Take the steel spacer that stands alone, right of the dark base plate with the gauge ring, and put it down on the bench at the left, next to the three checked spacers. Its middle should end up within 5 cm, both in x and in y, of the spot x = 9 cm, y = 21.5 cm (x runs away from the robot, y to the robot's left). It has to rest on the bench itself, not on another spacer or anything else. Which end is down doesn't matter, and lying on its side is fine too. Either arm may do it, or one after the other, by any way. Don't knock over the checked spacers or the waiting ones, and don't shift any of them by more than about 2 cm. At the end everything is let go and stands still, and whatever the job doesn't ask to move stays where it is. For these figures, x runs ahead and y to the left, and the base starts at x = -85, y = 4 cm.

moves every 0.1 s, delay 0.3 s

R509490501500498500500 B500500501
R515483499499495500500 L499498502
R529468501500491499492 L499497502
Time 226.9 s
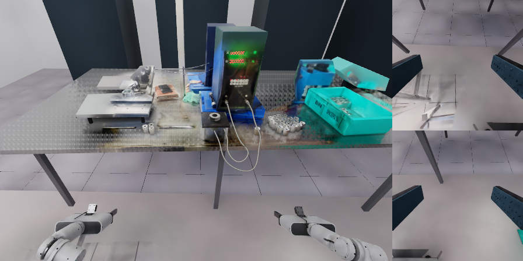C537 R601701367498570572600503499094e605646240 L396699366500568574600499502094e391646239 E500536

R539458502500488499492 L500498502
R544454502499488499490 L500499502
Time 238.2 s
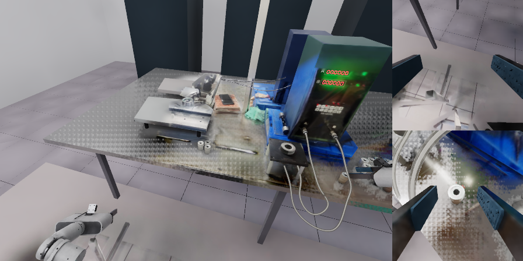C536 R660647379465570562586499550054e662606269 L399699368500568574600499501094e393645240 E500536

R495511508
R496507505
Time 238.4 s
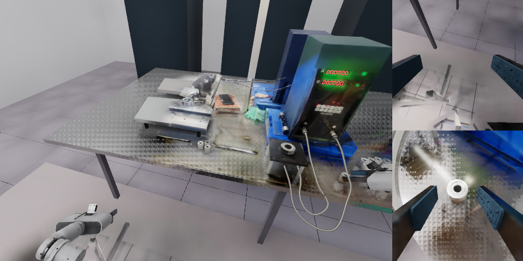C536 R659653380465570562586499550054e660608270 L399699368500568574600499501094e393645240 E500536

R498503503
hold
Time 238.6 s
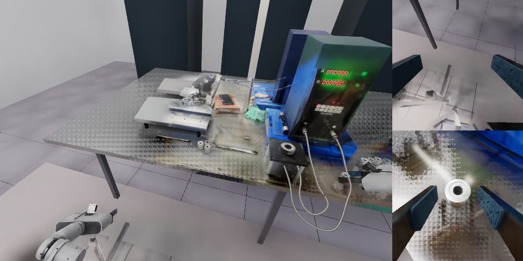C536 R658656382465570562586499550054e658609272 L399699368500568574600499501094e393645240 E500536

hold
hold
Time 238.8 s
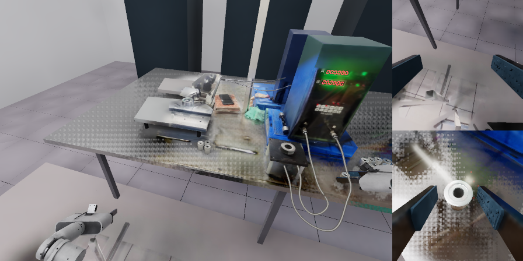C536 R657657383465570562586499550054e657610273 L399699368500568574600499501094e393645240 E500536

hold
R500500500499500500460
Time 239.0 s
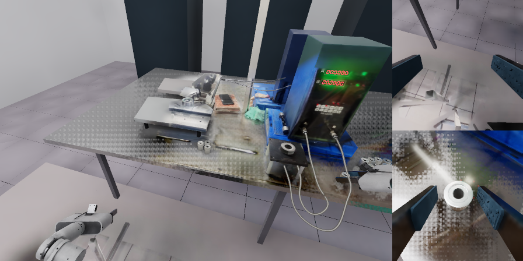C536 R657657383465570562587499550054e657610273 L399699368500568574600499501094e393645240 E500536

R500499500500500500460
R500499500500500500460
R500500500500501500470
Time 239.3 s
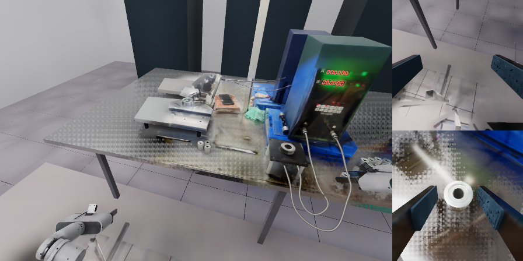C536 R657657383465570562587499550049e657609273 L399699368500568574600499501094e393645240 E500536

R500500500500500500471
R500501499500500500471
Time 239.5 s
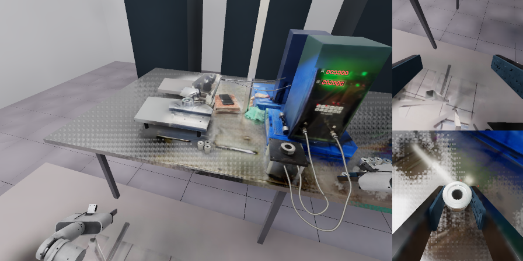C536 R657657384465570562587499550030e657609273 L399699368500568574600499501094e393645240 E500536

R500491500
R501483500
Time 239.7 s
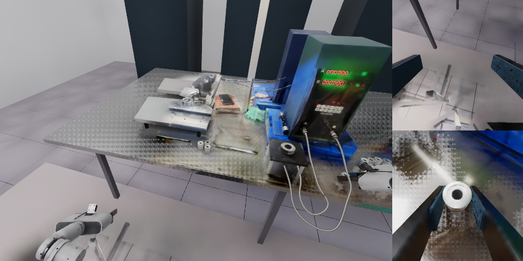C536 R657657384465570562587499550030e657609273 L399699368500568574600499501094e393645240 E500536

R503464494
R505443491
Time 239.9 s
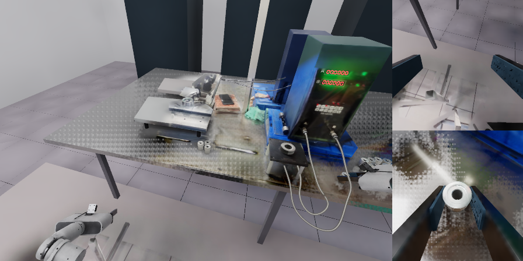C536 R657657383465571562587500550030e657609273 L398699368500568574600499501094e393645240 E500536

R507448490
R507460491
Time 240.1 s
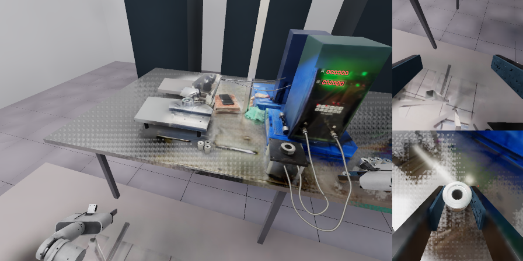C536 R657653383465571561587500550030e659608272 L398699368500568574600499501094e393645240 E500536

R503480495
R501495499
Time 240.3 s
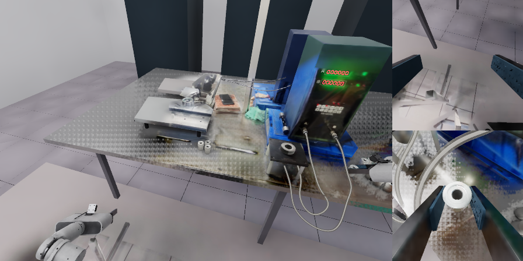C536 R658638380465570562587500550030e663603271 L399699368500568574600499501094e393645240 E500536

hold
hold
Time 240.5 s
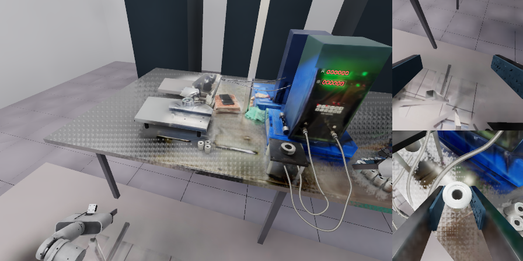C536 R660634379465571562587500550030e664601271 L399699368500568574600499501094e393645240 E500536

hold
hold
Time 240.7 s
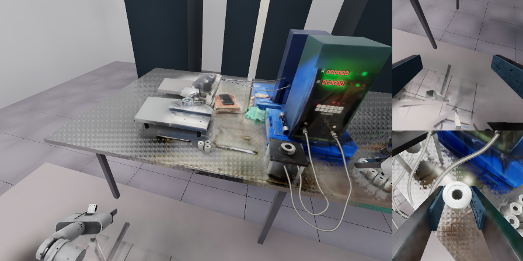C536 R660633379465571561587499550030e665600271 L399699368500568574600499501094e393645240 E500536

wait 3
R490492502
R481485505
R468478510500501500490
R459473512
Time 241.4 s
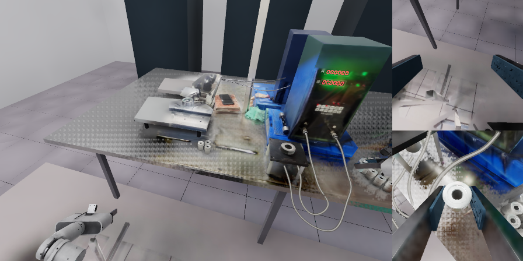C536 R659633379465571561587499549030e665600271 L399699368500568574600499501094e393645240 E500536

R448474513500501499490
R441477514
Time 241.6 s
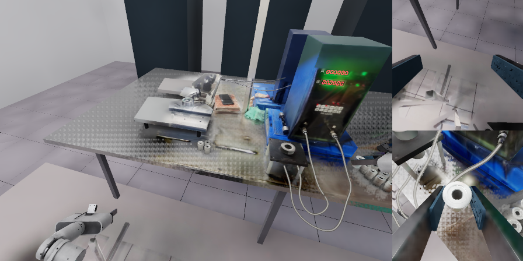C536 R652628381466571562588500548030e664600273 L399699368500568574600499501094e393645240 E500536

R436485514501501500490
R434491514
